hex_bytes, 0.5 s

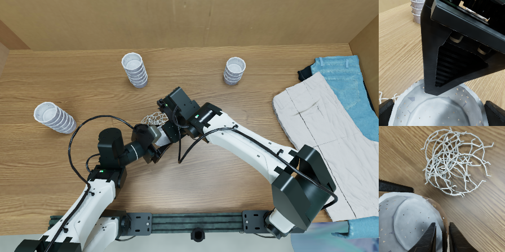R -56 675 228, -43 89 16, 73 24 64, 12. L -83 670 202, 73 39 56, 61 -2 -79, 77. Camera 801, 1 94 33, 100 -1 0

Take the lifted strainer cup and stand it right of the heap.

8008008007FA800823FFF7F77FC8008047F97F8000
